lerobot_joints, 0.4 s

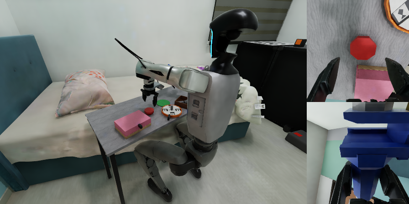R joints -48 -16 -37 44 92 55 16, 444 -143 301, 80 36 48, 31 44 -84, 40. L joints -92 45 -91 5 -46 53 -45, 308 105 164, 6 -2 -100, -99 -13 -6, 79. Camera -272 501 563, 70 -51 -49, -59 -81 0
{"right_j1.pos": -48.3, "right_j2.pos": -16.4, "right_j3.pos": -37.0, "right_j4.pos": 44.3, "right_j5.pos": 92.5, "right_j6.pos": 54.5, "right_j7.pos": 16.2, "right_grip.pos": 50, "left_j1.pos": -92.3, "left_j2.pos": 45.4, "left_j3.pos": -90.7, "left_j4.pos": 5.5, "left_j5.pos": -46.2, "left_j6.pos": 52.7, "left_j7.pos": -44.6, "left_grip.pos": 100}

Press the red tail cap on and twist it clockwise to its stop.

{"right_j1.pos": -49.3, "right_j2.pos": -16.8, "right_j3.pos": -37.0, "right_j4.pos": 44.3, "right_j5.pos": 93.0, "right_j6.pos": 55.2, "right_j7.pos": 16.3, "right_grip.pos": 0, "left_j1.pos": -91.3, "left_j2.pos": 44.1, "left_j3.pos": -91.7, "left_j4.pos": 7.6, "left_j5.pos": -45.6, "left_j6.pos": 52.2, "left_j7.pos": -45.4, "left_grip.pos": 100}
